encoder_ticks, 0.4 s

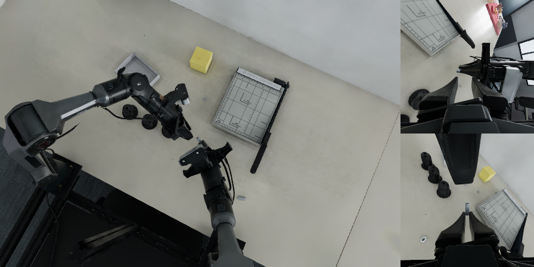R joints 34 82 -25 -20 -14 -10, 274 -95 108, 59 47 -66, 78 -53 32, 7. L joints -31 108 -75 -56 58 42, 282 -41 169, -13 -73 -67, -61 -48 63, 28. Camera 130 -156 1101, 17 8 -98, 43 -90 0
2439,2984,1762,1826,1892,1937,7,1699,3273,1195,1412,2703,2525,28

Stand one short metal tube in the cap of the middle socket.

2435,2929,1801,1837,1824,1881,0,1695,3280,1188,1406,2703,2529,27
